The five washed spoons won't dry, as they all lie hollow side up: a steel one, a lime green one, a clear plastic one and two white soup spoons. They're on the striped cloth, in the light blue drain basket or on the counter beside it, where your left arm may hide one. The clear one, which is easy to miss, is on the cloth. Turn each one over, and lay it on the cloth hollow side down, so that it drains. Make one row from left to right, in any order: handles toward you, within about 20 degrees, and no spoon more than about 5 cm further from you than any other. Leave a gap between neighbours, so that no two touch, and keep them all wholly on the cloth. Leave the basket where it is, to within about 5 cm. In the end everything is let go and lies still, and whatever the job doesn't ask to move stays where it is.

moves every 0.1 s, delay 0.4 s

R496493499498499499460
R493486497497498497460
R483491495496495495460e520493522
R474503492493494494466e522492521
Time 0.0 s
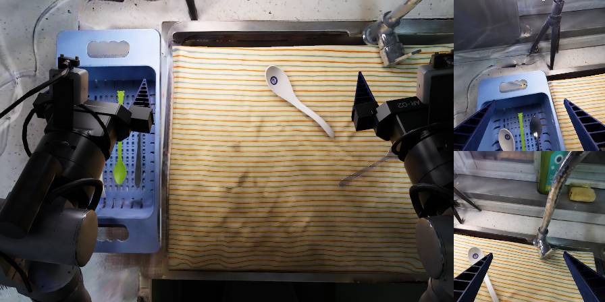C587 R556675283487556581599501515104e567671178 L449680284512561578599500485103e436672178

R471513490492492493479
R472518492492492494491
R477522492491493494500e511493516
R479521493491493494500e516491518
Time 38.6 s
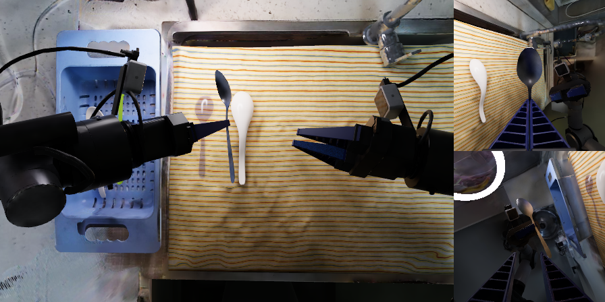C587 R517668257403500526491594467036e591663178 L496673264583547529550414497004e391634199

R486497501514498498500 L507496505498500484497
R487498502510498498500 L506497504498500485497
R489499502505499499500 L506497503498501485497
R493499501 L502499503499500491497
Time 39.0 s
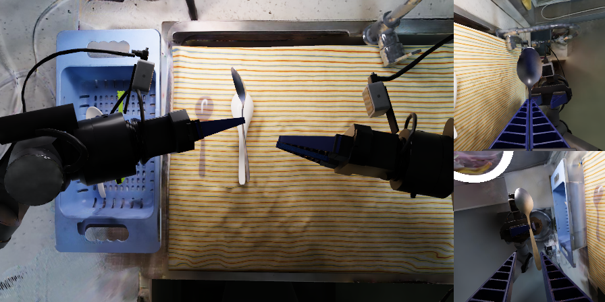C587 R511668256403500525497599488036e589664179 L501670265593526526528404497004e398647195

R494499501 L501501503499500495497
R493499502 L503498503499501495497
R493499501 L504498503499500495497
R493499501 L501499502
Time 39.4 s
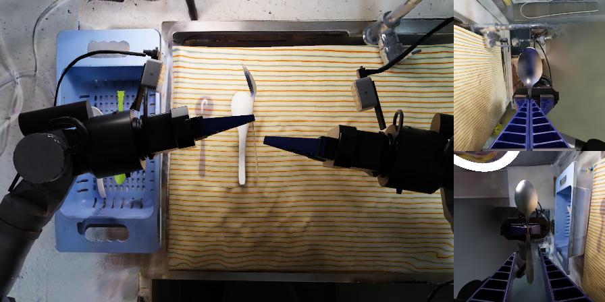C587 R507667256403500523500600499036e586665180 L504668265597506524507400499004e407656193

R493499501
R494498501
R495498501501500500463
R496498501501500500463
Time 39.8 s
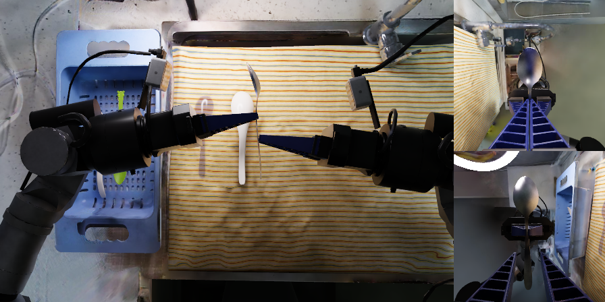C587 R505668257403500523500600500036e585666181 L506667266597500523500400500004e410659193

R497498500501499500477
R498499500501499500493
R498499499500500500493
R498500499500500500493
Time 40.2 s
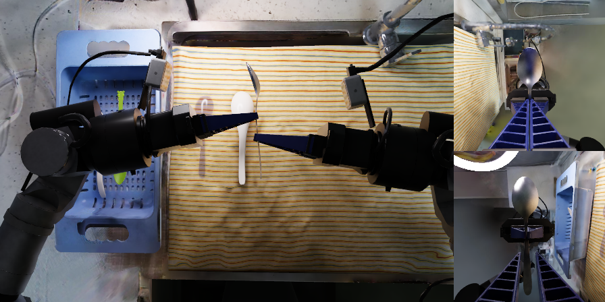C587 R504668257403500523500600500016e585666181 L506667266597500523500400500004e410659193

R498500499
hold
hold
hold
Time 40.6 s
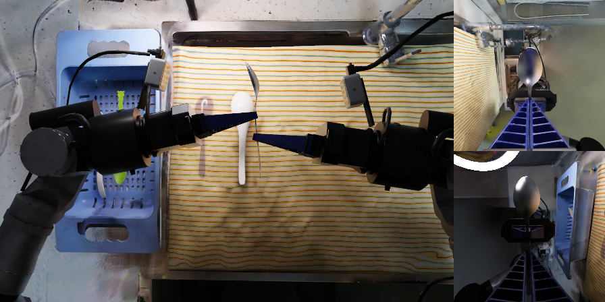C587 R503667258403500523500600500008e585666182 L505667266597500524500400500004e410659193

L500500500500501500526
L500500500500501500526
R508499498 L491499499501500500516
R518499497 L482500496
R526502497501502494493 L471501494500499503500
R527505497501504488493 L467502493500499506500
R527505497502505484493 L465503493501498510500
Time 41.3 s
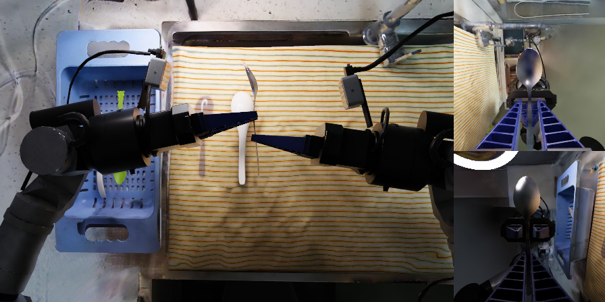C587 R503667257403500523500600500008e585666181 L505667266597500523500400500026e410659192

R527507497503505482493 L465504492501497513500
R526508498503504482493 L465506493501496515500
R525509498503504482493 L466507493501497515500
R525511499503504481493 L466508492501498515500e480478485
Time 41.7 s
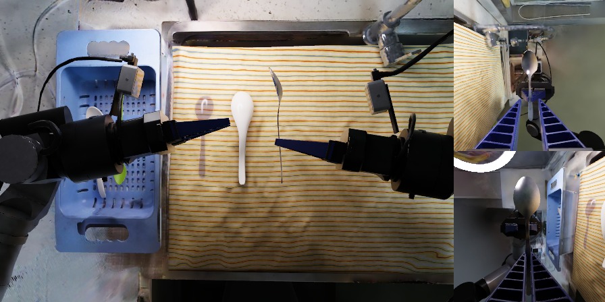C587 R513669256404511526512599501008e592663178 L494668263597506524506400500027e403655188

R524512498502503481493 L466509493501498515500e483478485
R523512499502502481493 L466510493501498515500
R522514499502502481493e512488500 L466511493501498515500
R521515499502502481493e509490502 L467513493500498515500
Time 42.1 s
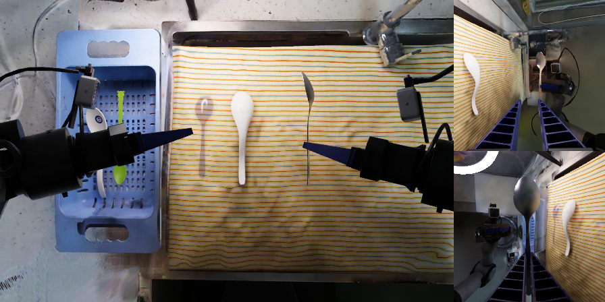C587 R523674255412536532538592502008e602656174 L479671260592525529527404499027e392644182

R520515499501501482493 L467514494500498516500
R519517499500501481493 L468515494500499516500
R518518500500501481493 L469516494500499515500
R515519499500499481493 L470517494500499515500e495484493
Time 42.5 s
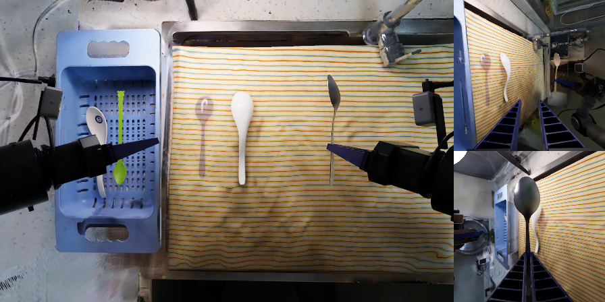C587 R533681254427558536563578501008e608650173 L465676257584544532547412499027e385634176

R515520499500499481493 L471518494500499515500e496485494
R513520500500500481493 L475518495500499515500
R512521500499500481493 L477518496499499515500
R510522499498499482493 L482518495499500515500
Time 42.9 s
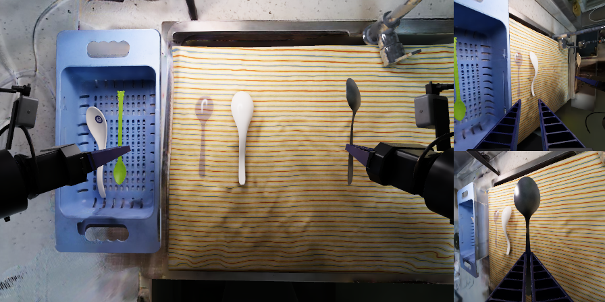C587 R542689254447576537582557499008e612646177 L452683255571562534566425500027e381624174

R509523499498499482493 L484518496499500515500
R507525500497499481493 L488516496498501515500
R505525500496499481493 L489515497498501515500
R503523500497500487493 L491515498498501515500
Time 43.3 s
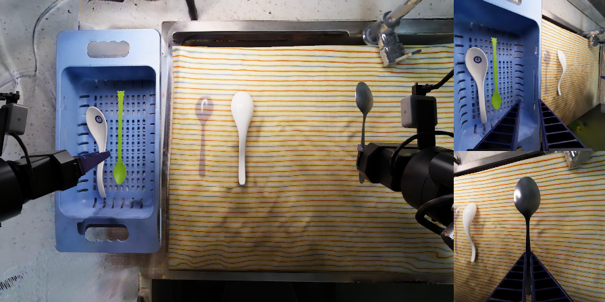C587 R549698255471589536595531499008e610645185 L442690253555576535581441501027e379617174

R502522500498500492493 L492514498498501515500
R502520499499500496493 L495512499498501515500
R501517499e501498501 L497512499498501515500
R502510499500501500522e504495502 L498511500498502514500
